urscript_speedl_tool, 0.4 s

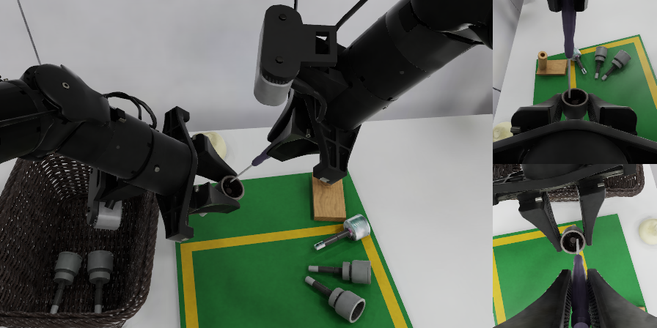R 34 330 360, -53 82 22, 9 -20 98, 10. L -25 419 377, 65 71 27, 8 29 -95, 30. Camera 583, 0 71 71, 100 0 0

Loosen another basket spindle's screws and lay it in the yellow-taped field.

speedl(in_tool([-0.001, -0.002, -0.004, 0.00, 0.00, 0.00]), a=5) # right
rq_move(255) # right
speedl(in_tool([0.000, 0.000, -0.001, 0.00, 0.00, 0.00]), a=5) # left
rq_move(255) # left
